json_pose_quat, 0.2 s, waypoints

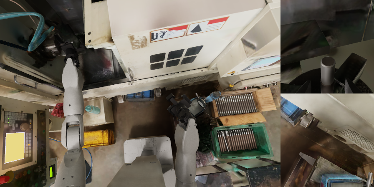R 439 -244 236, 55 2 -84, 52 -79 32, 89. L 900 432 305, 89 33 -33, -34 -2 -94, 33. Base. Head -10 52. Camera 306 -71 1150, 23 6 -97, -9 -99 -8
{"right": {"position": [0.439, -0.244, 0.236], "rotation": [0.080, 0.907, 0.312, 0.273], "gripper": 0.089}, "left": {"position": [0.900, 0.432, 0.305], "rotation": [0.492, -0.644, 0.499, -0.306], "gripper": 0.033}, "base": [0.000, 0.000, 0.000], "head": [-0.174, 0.914]}

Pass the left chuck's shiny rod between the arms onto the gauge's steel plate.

{"left": {"position": [0.907, 0.435, 0.304], "gripper": 0.032}}
